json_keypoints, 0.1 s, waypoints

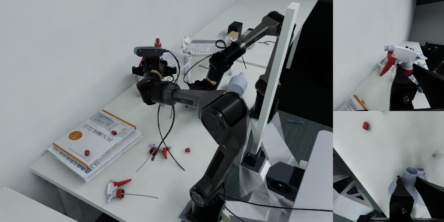R 207 -103 107, 24 1 -97, 90 -37 22, 33. L 324 54 351, 49 -87 -10, -87 -49 0, 30. Camera -174 795 834, 41 -67 -62, -85 -52 0
{"right": {"points": [178.2, -104.9, 223.5, 183.5, -93.6, 101.3, 231.0, -113.0, 112.9]}, "left": {"points": [265.0, 158.1, 362.6, 301.8, 41.7, 350.6, 345.6, 66.4, 350.7]}}

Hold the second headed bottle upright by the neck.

{"right": {"points": [191.5, -98.0, 244.1, 228.1, -73.1, 132.1, 244.4, -83.7, 136.8]}, "left": {"points": [264.0, 158.2, 361.9, 303.9, 43.5, 350.4, 341.5, 64.8, 350.1]}}
